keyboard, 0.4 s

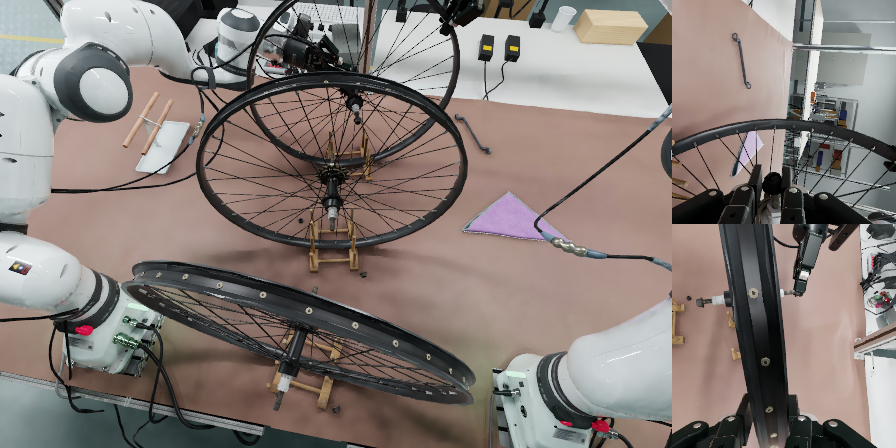R 247 385 729, -38 91 16, 6 -15 99, 31. L 27 555 811, 94 23 -24, 24 -97 3, 18. Camera 839, 0 87 49, 100 0 0

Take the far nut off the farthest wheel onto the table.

R> x31 L> a1 w14 x18
